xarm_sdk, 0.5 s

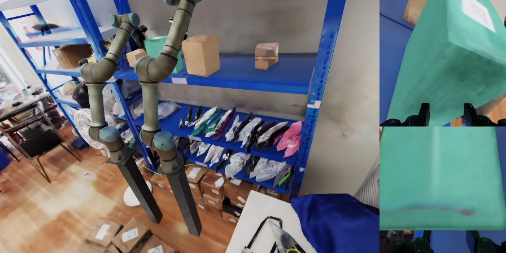R 463 -179 143, -18 39 -90, 96 -10 -24, 43. L 485 51 136, -43 -66 -62, -87 10 49, 44. Camera -687 -790 470, 70 40 -59, 36 -91 -19
right.set_servo_cartesian([463.4, -179.1, 142.5, -165.0, -21.1, 78.3])
right.set_gripper_position(422)
left.set_servo_cartesian([485.2, 50.9, 136.1, 141.7, -37.8, -70.7])
left.set_gripper_position(424)

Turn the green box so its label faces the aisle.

right.set_servo_cartesian([462.0, -178.7, 137.6, -163.0, -21.0, 77.6])
right.set_gripper_position(420)
left.set_servo_cartesian([484.1, 49.4, 133.6, 140.0, -37.3, -69.3])
left.set_gripper_position(423)
